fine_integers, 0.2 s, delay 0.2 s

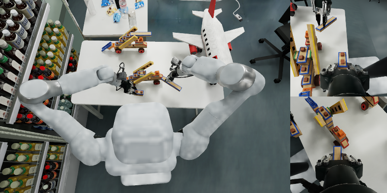R 456 -197 140, 13 35 -93, 81 -57 -10, 31. L 372 18 144, -13 -53 -84, -99 10 9, 31. Camera -27 -25 1216, 32 -1 -95, -6 -100 -1
45571,-19727,14023,-25496,-12905,-4073,3089,37165,1767,14405,17823,-19275,4346,3122

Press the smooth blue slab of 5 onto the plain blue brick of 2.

43419,-15464,16248,-24241,-14383,-4141,0,37176,1788,14408,17822,-19287,4345,0
